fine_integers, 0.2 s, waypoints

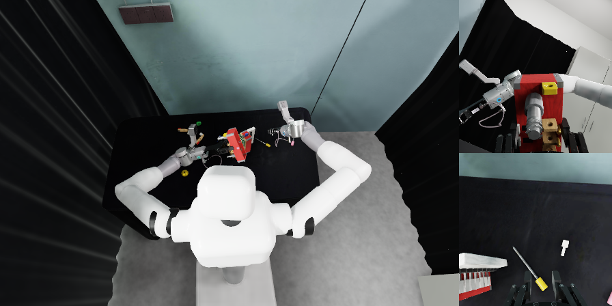R 579 -236 133, 51 27 -81, 29 -95 -13, 29. L 396 -7 288, 2 -91 41, -87 18 45, 60. Camera -193 4 1278, 48 0 -88, 0 -100 0
57860,-23556,13273,-27773,-3623,-8420,2854,39559,-717,28833,10459,-5873,9498,5995

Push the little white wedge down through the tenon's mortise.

60031,-24505,10715,-28536,-2434,-8895,2978,39561,-716,28837,10452,-5875,9509,1877
